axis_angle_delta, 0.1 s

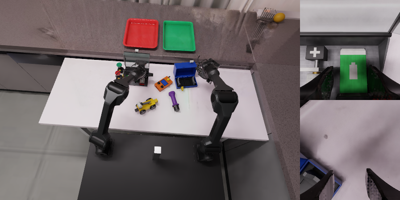R 471 -329 105, 31 -28 -91, -67 -74 -1, 40. L 519 108 32, 54 -1 -84, -4 -100 -1, 44. Camera -179 37 995, 46 0 -89, 5 -100 2

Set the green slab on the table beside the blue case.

right position: 0.0 0.0 0.0; rotation: 0.01 1.00 -0.08 0.1; gripper: 4.0
left position: 0.1 -0.4 -0.2; rotation: -0.72 -0.54 -0.44 0.6; gripper: 4.4
